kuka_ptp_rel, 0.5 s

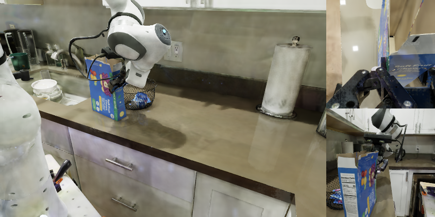R joints 0 -8 9 -147 63 122 46, 405 224 139, -6 74 -67, 99 14 7, 48. Camera -29 -479 452, 63 63 -45, 71 -70 1

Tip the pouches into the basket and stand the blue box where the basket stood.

PTP_REL {A1 0.79, A2 0.04, A3 -0.68, A4 0.05, A5 -0.18, A6 0.10, A7 -0.04}
GRIP(47.6)
